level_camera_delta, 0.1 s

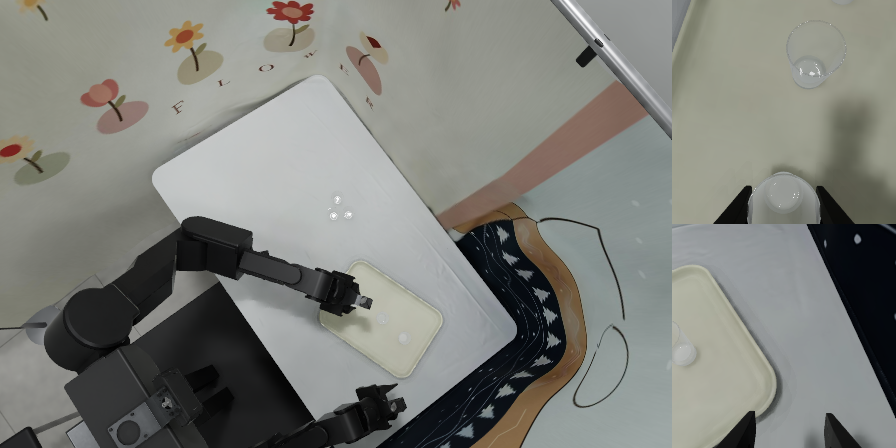R 145 1331 -190, 71 64 29, 36 3 -93, 35. L 46 1369 37, 52 83 -18, -34 1 -94, 32. Camera 1421, 0 99 17, 100 0 0

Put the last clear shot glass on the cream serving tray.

R500500500500500500501 L498508497500501501494
